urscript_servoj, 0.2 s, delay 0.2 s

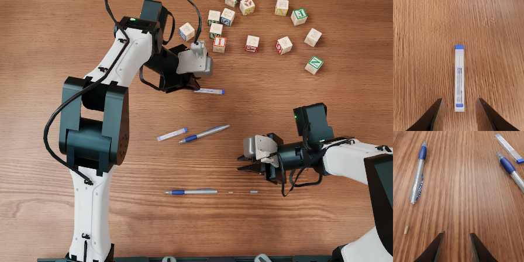R joints 13 100 33 -4 -56 -67, 234 -59 42, 0 84 -55, 100 -1 -2, 21. L joints -13 137 107 -55 39 81, 439 48 47, -7 -63 -77, -100 9 2, 29. Camera 30 54 898, 32 -1 -95, -1 -100 0
servoj([0.2252, 1.7462, 0.5749, -0.0774, -0.9734, -1.1707]) # right
rq_move(196) # right
servoj([-0.2343, 2.3847, 1.8592, -0.9571, 0.6776, 1.4100]) # left
rq_move(176) # left

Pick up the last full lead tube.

servoj([0.2251, 1.7462, 0.5748, -0.0773, -0.9728, -1.1697]) # right
servoj([-0.2315, 2.3964, 1.8648, -0.9551, 0.6797, 1.4132]) # left
rq_move(172) # left
